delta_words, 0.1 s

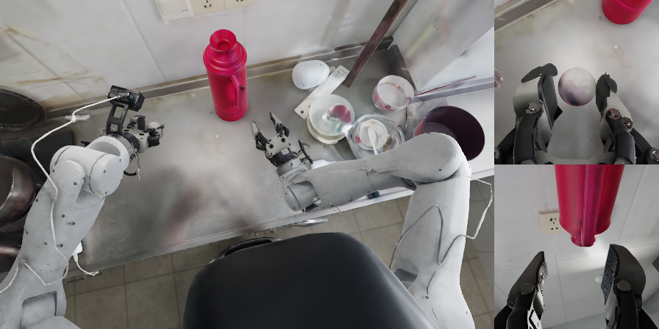R 44 707 339, -47 -9 88, -88 2 -47, 58. L -254 652 289, 17 72 67, 97 0 -24, 37. Camera 919, 0 96 27, 100 0 0

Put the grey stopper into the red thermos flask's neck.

R right 2 down 1 away 1 tipaway 0 open 1 L right 17 up 32 away 22 tipaway 1 close 37
